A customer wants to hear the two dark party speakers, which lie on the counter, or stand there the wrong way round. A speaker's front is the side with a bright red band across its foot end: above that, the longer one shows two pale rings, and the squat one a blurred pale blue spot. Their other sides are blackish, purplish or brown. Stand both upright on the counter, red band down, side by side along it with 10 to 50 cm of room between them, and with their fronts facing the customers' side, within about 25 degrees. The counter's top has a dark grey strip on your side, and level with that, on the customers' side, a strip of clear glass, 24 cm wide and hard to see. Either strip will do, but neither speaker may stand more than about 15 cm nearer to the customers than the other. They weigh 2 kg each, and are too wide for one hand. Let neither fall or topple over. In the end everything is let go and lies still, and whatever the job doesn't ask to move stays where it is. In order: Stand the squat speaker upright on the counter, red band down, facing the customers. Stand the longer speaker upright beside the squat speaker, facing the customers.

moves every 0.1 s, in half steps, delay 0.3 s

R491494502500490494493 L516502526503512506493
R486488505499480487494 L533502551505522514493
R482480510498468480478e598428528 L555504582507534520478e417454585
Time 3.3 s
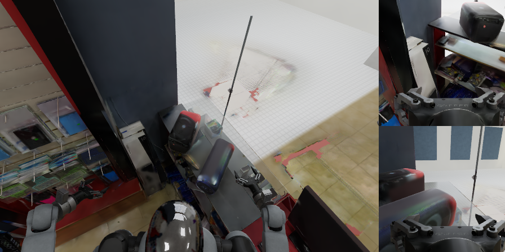C550 R581741374477524594597500524102e594752218 L384744348536556574590498457102e379713208

R476472516497462476481e617408543 L564508601509542525482e407444615
R471476521493460471465 L573516609508544527465
R465474526493462474474 L570516611511540525474
R460472536491464475461 L576518609514538522462
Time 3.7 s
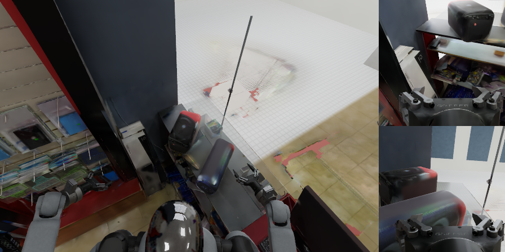C550 R576738375463527589591491541088e606744223 L392744361543557570580511441087e368709220

R455474540489468475473e589368605 L573520609514536522474
R454480541486472478466e575352605 L571524603513532518467
R453488540486476478478 L568524600515530514478
R454496541485482481480 L559530587514524512480
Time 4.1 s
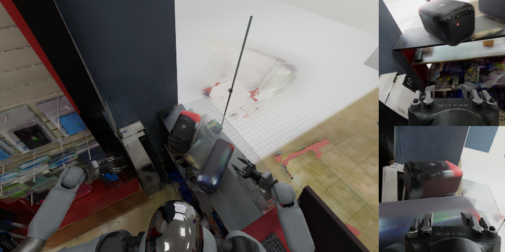C550 R567733380446540574574480564046e625725239 L408747384552560561556530423047e354701249

R454500541487486482489 L555528579512520511489
R449510548485488484494 L555528577512520508494
R443516554485490484500 L557528578514520506500
R431532567482492483500 L558532582517518507500
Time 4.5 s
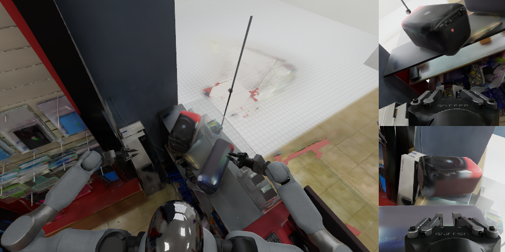C550 R557730388442554561560478577016e635696260 L423751404558559556536543417016e352695276

R419540578484494485500 L562534584517518507500
R415556585485494486500 L564536580515518505500
R413566586485496489500 L561534580517516504500
R420580585485500489500 L558534577515516502500
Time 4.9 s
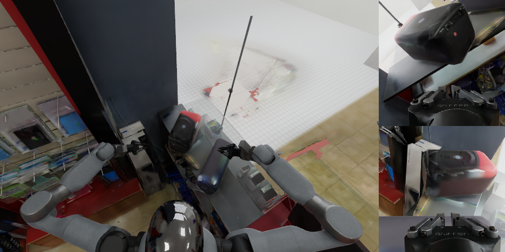C550 R544734399444566550553482583013e629670285 L436756420564555553521554419013e357692297

R423586582486500491500e401494632 L558534574515514502500
R434600576486502494500 L551532572517512501500e561500583
R442606573489504494500 L553530568517512501500e565500579
R459596556492504494500 L539526556513510502500
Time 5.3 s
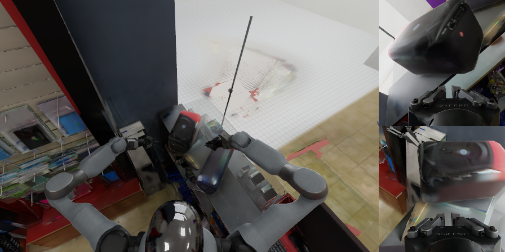C550 R526747416448575542550487586013e612660313 L451762435570550551509564424013e366693316

R466578544493502495500 L532518544510506502500
R484540527 L510512526
R494514511 L504502510
R498496504 L497500503
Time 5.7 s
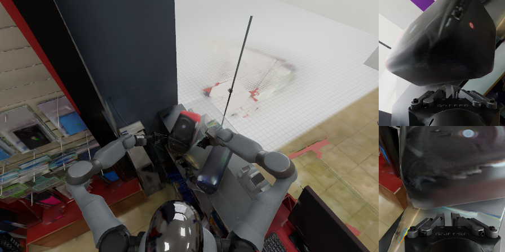C550 R516766428452580537551491585013e597666332 L462767447575545549503572431013e377694330

R499496501
hold
R491496502 L507498496
R486492505 L516496494
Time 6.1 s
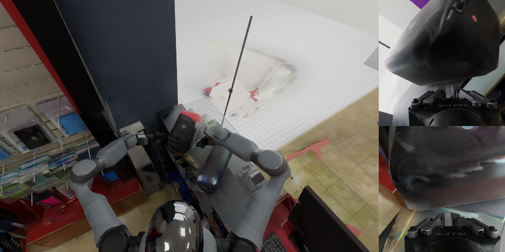C550 R515770430453581536552492585013e593668336 L463768449574545550502573432013e380695332

R483494505 L522496491
R483496505 L525494491
R481496506 L525496491e510476508
R480496505 L526496490e512474511
R481496503501500501500 L528500486500504500500
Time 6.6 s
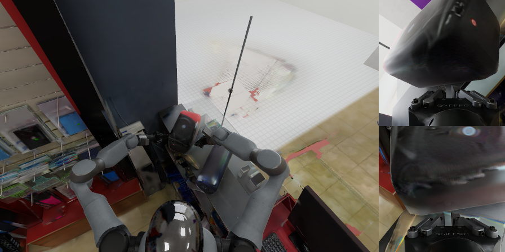C550 R512769431453580536552492585013e592668336 L466768448574545550502573432013e380695332

R477492502501498504500 L526502484499506499500
R473492500e486492505 L532498485499508499500
R467488500501496504500e484490506 L539498481497508497500
R470488500504494504500 L539498481497508497500
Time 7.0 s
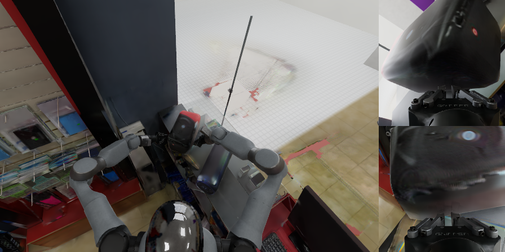C550 R510768432453580536552492585013e590668337 L469767447574544550502573432013e381692333

R470490500504496504500 L538498482500508497500e512490511
R470490500504496504500 L538498482500508497500e512490511
R470490500504496504500 L538498482499506499500
R470490500503496506500 L538496482499506499500
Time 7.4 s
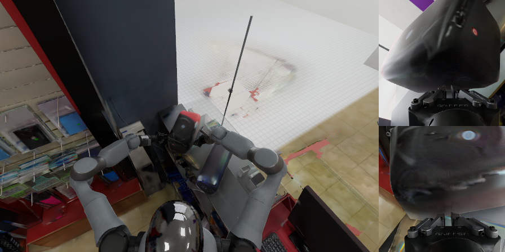C550 R510768431453581536552493585012e589667337 L469768447574544550502573432012e381692334

R470490500503496506500 L538496482497508497500
R470490500503496506500 L538496482499508496500
R470488500504496504500 L538496482500508497500
R470488500503496503500 L538496482500508497500
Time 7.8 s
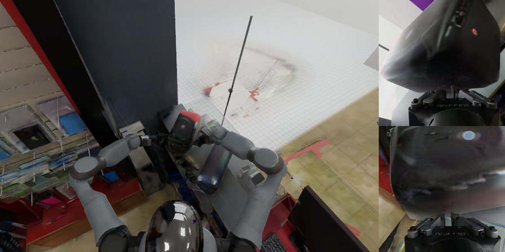C550 R510768432453581536552492585012e589667337 L469768447574545550502573432012e381690334

R470490500501496504500 L538496482499506496500
R469486501503496506500 L542496478499508496500
R467484500503496506500 L550494474499510496500
R467480500503496506500 L554492473499510496500
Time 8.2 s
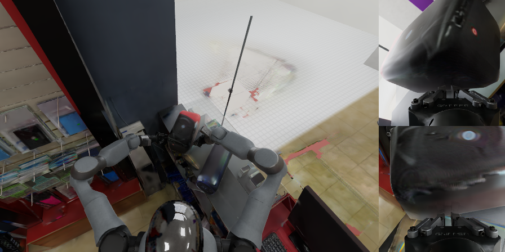C550 R510768431453581536552492585012e589667337 L469768447574545550502573432012e382690334

R467478500504496507500 L558488472499510496500
R469476501504496507500 L560486473500510494500
R467472502504496507500 L561482475499512493500
R465468497504496507500 L558476469499512493500e511484509
R461464492502496509500 L556470463499512493500e507478505
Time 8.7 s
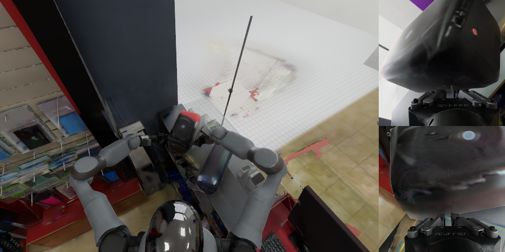C550 R510768431453581536552493585012e589667337 L469768447574545550502573432012e382690334

R456452478498496510500 L551460449497512494500
R451440469497496511500 L544454439495514494500
R444426459495494512500 L539440430490514495500
R443416452494494514500e503452476 L534430424490512495500
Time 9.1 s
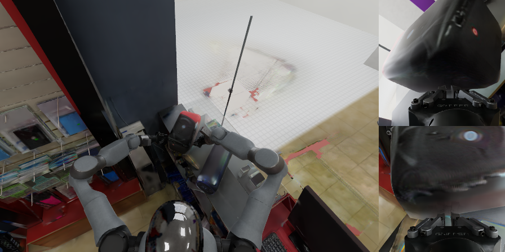C550 R510768430453581535552494585011e590666337 L469766446574545550502573431012e381688333

R446410455495496515500e500448473 L534424427490512495500
R454414458495496512500 L538428426490514495500
R459422464494496511500 L542432430490514495500
R459422469495496512500 L543434437490514495500
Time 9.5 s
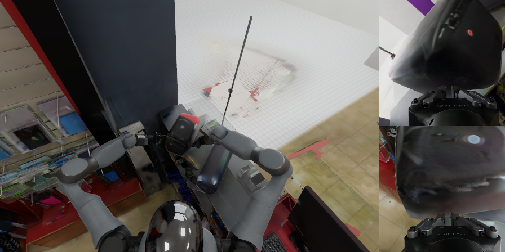C550 R506761423450581530552501585011e591662334 L466760439574549547501569428012e376683328

R459422478496496514500e487456482 L542434448493512495500
R459420481496496514500e478452482 L541434455495512494500
R466426493498494510500 L545436460493512495500
R470430500500496508500 L550440466495512497500
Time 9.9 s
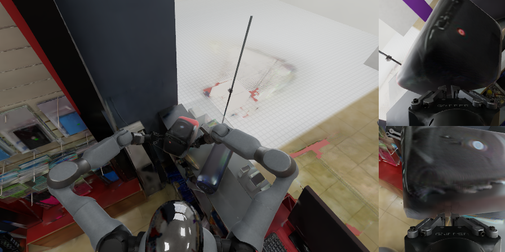C550 R504752415448582525552508585011e593655330 L463750430574553542499563422012e371678321

R474438513501498510500 L554444476496512496500e507492507
R475442517504498510500e472470496 L556452482497512494500e511496512
R472454514505498509500e472472496 L553462482499512493500
R471462510505496506500 L552472477500512494500
